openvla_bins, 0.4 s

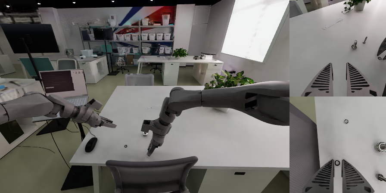R 27 322 688, -28 83 48, 18 -45 87, 24. L -206 174 741, 54 41 74, 66 34 -67, 43. Base. Camera 630, 0 -89 -45

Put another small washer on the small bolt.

126 130 128 128 127 128 50 128 128 128 128 128 128 93 128 128 128
